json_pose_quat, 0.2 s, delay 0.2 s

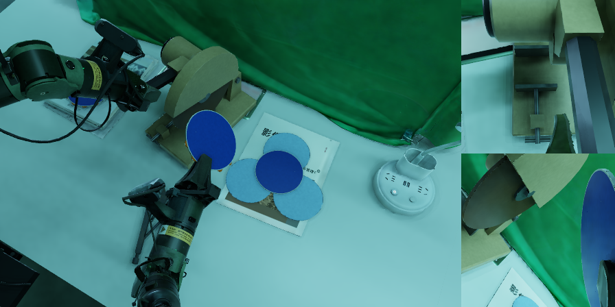R 350 -70 219, 97 23 -2, 17 -62 77, 3. L 406 93 277, 64 -13 -76, -19 -98 0, 49. Camera 106 -265 829, 41 23 -88, 50 -87 1
{"right": {"position": [0.350, -0.070, 0.219], "rotation": [0.220, 0.609, 0.376, 0.663], "gripper": 0.003}, "left": {"position": [0.406, 0.093, 0.277], "rotation": [0.036, 0.934, -0.090, 0.344], "gripper": 0.049}}

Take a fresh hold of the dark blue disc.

{"right": {"position": [0.266, -0.084, 0.240], "rotation": [0.030, 0.577, 0.383, 0.721], "gripper": 0.000}, "left": {"position": [0.347, 0.057, 0.333], "rotation": [0.184, 0.937, 0.046, 0.295], "gripper": 0.048}}
